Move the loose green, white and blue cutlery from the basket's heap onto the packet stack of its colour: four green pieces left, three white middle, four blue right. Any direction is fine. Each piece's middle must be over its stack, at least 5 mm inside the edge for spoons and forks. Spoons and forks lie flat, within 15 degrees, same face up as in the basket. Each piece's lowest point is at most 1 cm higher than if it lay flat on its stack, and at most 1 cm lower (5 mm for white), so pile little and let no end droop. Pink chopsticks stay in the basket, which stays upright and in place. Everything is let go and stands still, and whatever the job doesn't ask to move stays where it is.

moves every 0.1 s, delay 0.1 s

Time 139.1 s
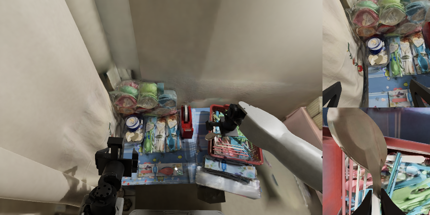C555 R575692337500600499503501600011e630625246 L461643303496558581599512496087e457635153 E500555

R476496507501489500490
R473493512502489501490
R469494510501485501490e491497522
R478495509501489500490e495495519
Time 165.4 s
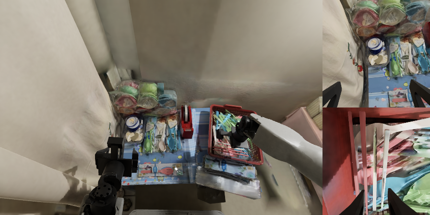C555 R588701328501600500519500598028e643616240 L461643303496558581599512496087e457635153 E500555

R499509500e494510496
R499509500e493511495
R498511498
R497513494
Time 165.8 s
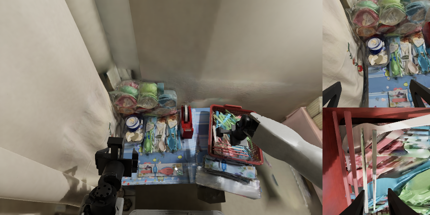C555 R589702331501600502519497598028e642618239 L461643303496558581599512496087e457635153 E500555

R498511496
R499509499
R499506499
R499504499
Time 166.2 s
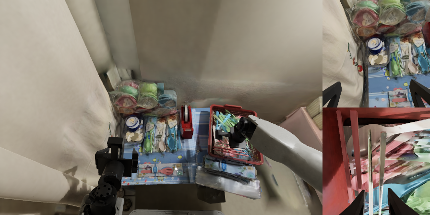C555 R588705329501600500519499598028e640620239 L461643303496558581599512496087e457635153 E500555

R499503499
R499503499
R499503499
R499503500
R499502500
R499502500
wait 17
R500504501
R499506502
R499507501
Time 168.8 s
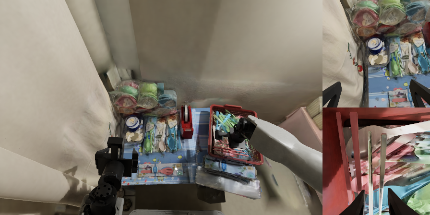C555 R588706329501600500519499598028e640620239 L461643303496558581599512496087e457635153 E500555

R499507500
R500507500
R500507500
R500506499e494508496
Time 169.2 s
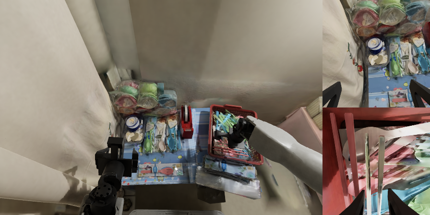C555 R588707330500600501519499598028e639621239 L461643303496558581599512496087e457635153 E500555

R499505499e494509495
R498506497499500500485
R498506495499500500485
R499504497499500500492
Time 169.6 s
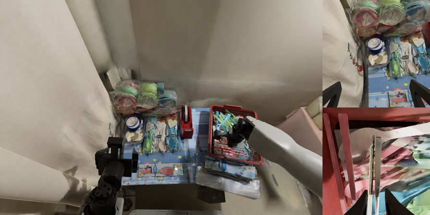C555 R588708330501600502519498598017e637623238 L461643303496558581599512496087e457635153 E500555

R500504498
R500504499500500500487
R501503499500500500487
R501503498500500500493
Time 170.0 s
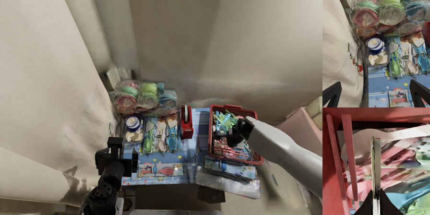C555 R587708330500600501519499598008e637623238 L461643303496558581599512496087e457635153 E500555

R501504498500500500493e497505496
R500504498499500500493e497506496
R499505496
R499503498
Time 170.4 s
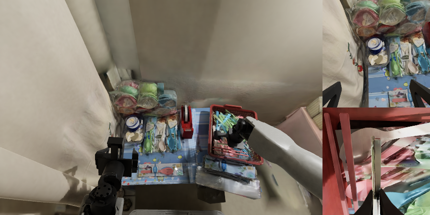C555 R588708330501600501519499598008e637624238 L461643303496558581599512496087e457635153 E500555

R500503498
R500503498
R500503499
R500503499
R500503499
R500503499
R500503499
R500494499
R500485499
R497470500500498501493
R495459505501497500493
R484459510501491500493
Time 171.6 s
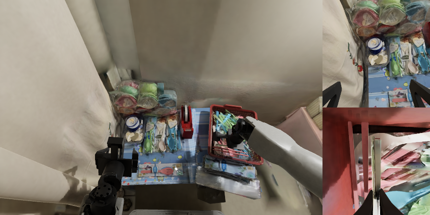C555 R585704327500600498516502599008e638623238 L461643303496558581599512496087e457635153 E500555

R471460518502485500493
R464473520502482500493e486504524
R459485518502482501493e480510523
R467493513502487502493
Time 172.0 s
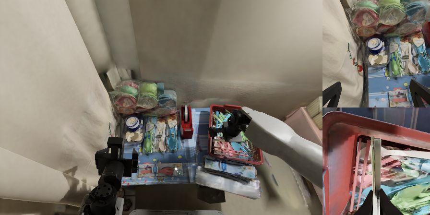C555 R576692332501600500497500600008e638620245 L461643303496558581599512496087e457635153 E500555

R469497508500487501493
R469497511500486500493
R475496513501489500493
R469491517502488501493
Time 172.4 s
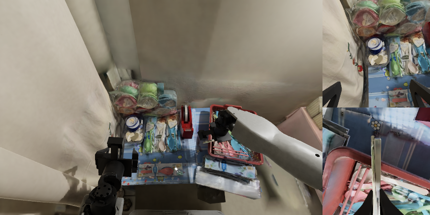C555 R564694333500600498477502597008e631623251 L461643303496558581599512496087e457635153 E500555

R468494515501485500493
R473496512501488500493
R469495513501487501493e484499523
R468495514501485500493e483497525
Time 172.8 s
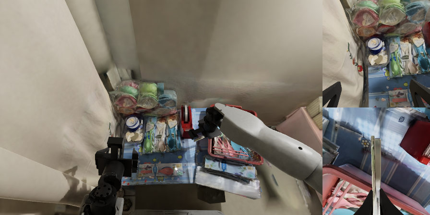C555 R552693336500600499459501591008e624624258 L461643303496558581599512496087e457635153 E500555

R475493516501488500493
R471491518502488501493
R467494515502485501493
R472497511501488500493
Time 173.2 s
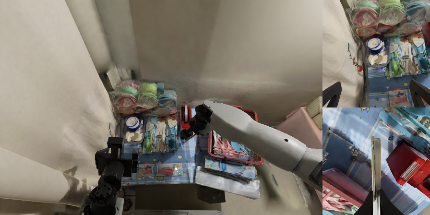C555 R541692340500600499442501582008e618623266 L461643303496558581599512496087e457635153 E500555

R469495511501488501493
R468496513501485500493e478495523
R473495514501488500493e482494522
R470491517502488500493
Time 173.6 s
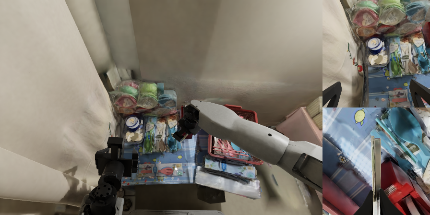C555 R530694342501600498428502569008e610623272 L461643303496558581599512496087e457635153 E500555

R466492517502486501493
R472494513501488501493
R468495511501487501493
R467496513501485500493
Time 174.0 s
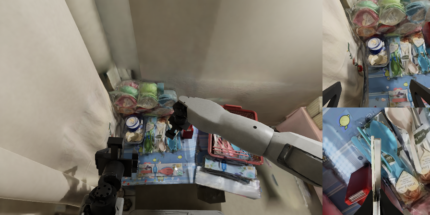C555 R518692346500600498416501555008e602621279 L461643303496558581599512496087e457635153 E500555

R473497512501488500493
R468495514501488501493
R466499514501485500493
R472501513502488500493
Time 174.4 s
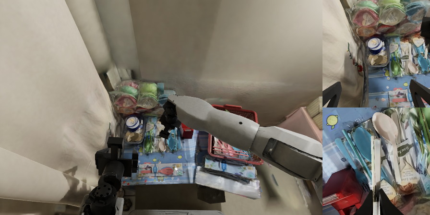C555 R508693349500600498407501538008e592620284 L461643303496558581599512496087e457635153 E500555

R470507510501489501493
R473516510501489500493e470497510
R477523512501489499493
R480524509501492500493
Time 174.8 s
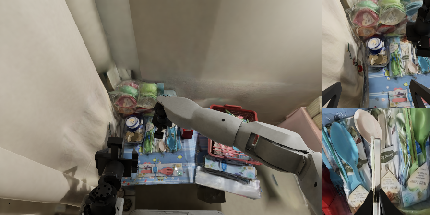C555 R498700351501600498402501521008e581619288 L461643303496558581599512496087e457635153 E500555

R485525508501496501493
R492525506501498500493
R496518503
R497514503
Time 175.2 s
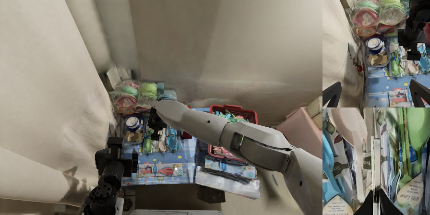C555 R492709354500600500401500515008e572619288 L461643303496558581599512496087e457635153 E500555

R498514502
R500514502
R497511500
R497508501
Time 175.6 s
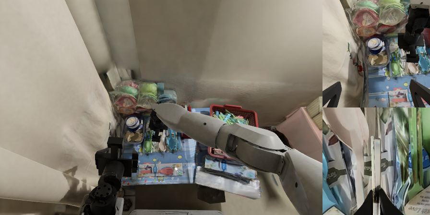C555 R493715354500600500401500515008e569620288 L461643303496558581599512496087e457635153 E500555

R498505502
R499504502
R499505502
R499507502
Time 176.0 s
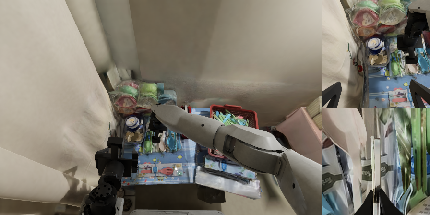C555 R493717355500600500401500515008e567621287 L461643303496558581599512496087e457635153 E500555

R498505502
R498502501500499500514
R497499502500499500507
R498499503
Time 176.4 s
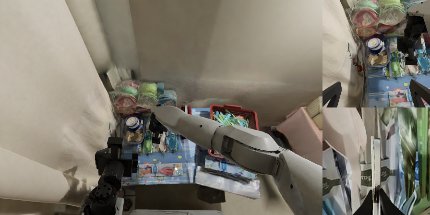C555 R493720354500600500401500515012e566621287 L461643303496558581599512496087e457635153 E500555

R499499503
R498498502
R499499502
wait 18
R500494500
R500487500
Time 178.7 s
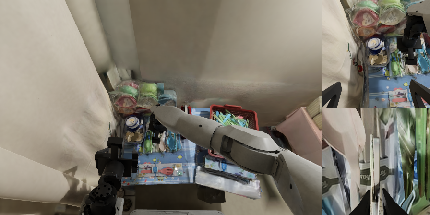C555 R493719355500600500401501514015e566621287 L461643303496558581599512496087e457635153 E500555

R500476500
R503471500
R506462499501501501516
R506456496501501501516
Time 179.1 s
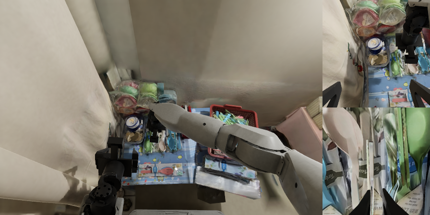C555 R491710352500600499401500513017e570620288 L461643303496558581599512496087e457635153 E500555

R505460488501501500533
R504466484501501500525
R502475484500500500530
R503482487500500500517
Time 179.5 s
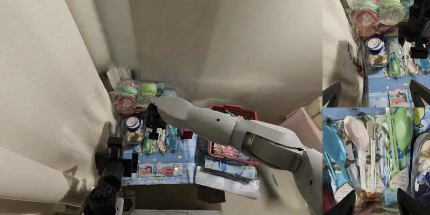C555 R491693348499600501401499514056e580618289 L461643303496558581599512496087e457635153 E500555

R503492494500501500509
R505500498
R503502499
R503502500
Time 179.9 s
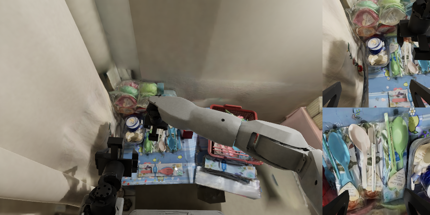C555 R491689346499600501401499513068e582618289 L461643303496558581599512496087e457635153 E500555

R503502501
R503503501
R502502500
R501502500
R501502500
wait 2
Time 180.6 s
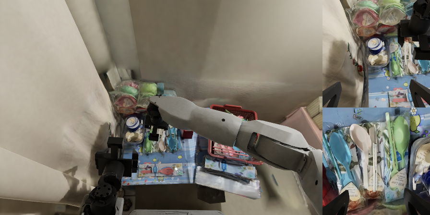C555 R492689346499600500401499514068e583618289 L461643303496558581599512496087e457635153 E500555

hold
hold
hold
hold
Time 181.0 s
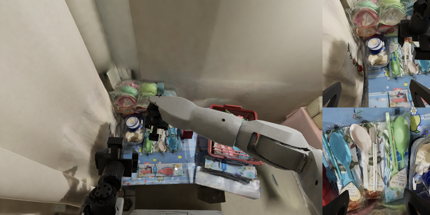C555 R492689346499600500401499514068e583618289 L461643303496558581599512496087e457635153 E500555

hold
hold
hold
hold
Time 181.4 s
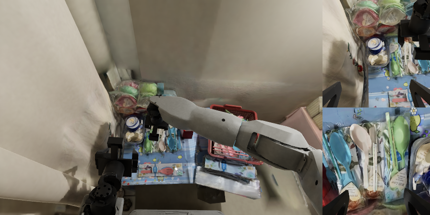C555 R492689346499600500401499514068e583618289 L461643303496558581599512496087e457635153 E500555

hold
hold
hold
hold
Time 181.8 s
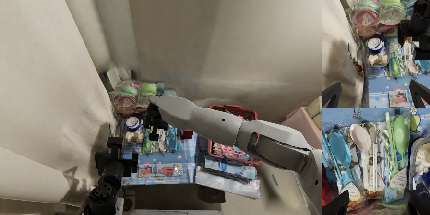C555 R492689346499600500401499514068e583618289 L461643303496558581599512496087e457635153 E500555

done
